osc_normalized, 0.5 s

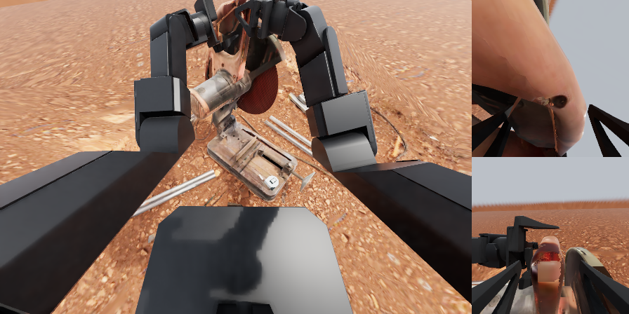R 751 -6 670, 66 75 0, 75 -66 -4, 75. L 806 47 645, 61 -79 5, 33 31 89, 95. Base. Camera 217 24 787, 49 0 -87, 1 -100 0

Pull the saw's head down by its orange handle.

[-0.004, 0.005, 0.000, -0.003, -0.006, 0.010, 0.38, 0.002, 0.004, 0.000, -0.004, 0.000, 0.003, -0.02, 0.000, 0.000, 0.000]
